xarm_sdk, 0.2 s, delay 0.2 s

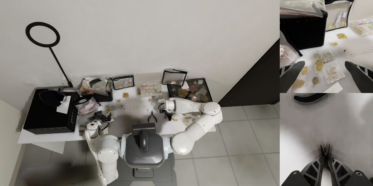R 328 -244 15, 0 0 -100, 100 -2 0, 11. L 354 302 129, 78 -22 -58, -26 -97 1, 82. Camera -174 21 1326, 51 -2 -86, -6 -100 -2
right.set_servo_cartesian([327.6, -244.3, 14.8, -179.8, 0.0, 88.9])
right.set_gripper_position(110)
left.set_servo_cartesian([354.2, 301.9, 129.4, 179.1, -54.3, -14.2])
left.set_gripper_position(850)

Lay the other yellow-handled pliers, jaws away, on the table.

right.set_servo_cartesian([326.0, -243.5, 26.2, -179.7, 0.1, 87.6])
right.set_gripper_position(0)
